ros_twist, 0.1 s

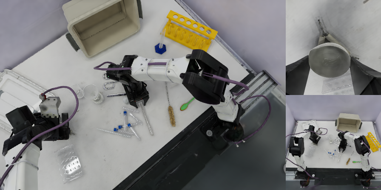R 281 -80 13, -17 6 -98, 32 95 1, 30. L 398 243 36, 26 -21 -94, -63 -77 0, 64. Camera 149 5 791, 19 -15 -97, -64 -77 -1

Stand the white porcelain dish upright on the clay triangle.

right_twist: {linear: {x: 0.004, y: 0.001, z: -0.014}, angular: {x: 0.03, y: 0.02, z: -0.01}}
right_gripper: {position: 0.003}
left_twist: {linear: {x: 0.000, y: 0.000, z: 0.000}, angular: {x: 0.00, y: 0.00, z: 0.00}}
left_gripper: {position: 0.086}
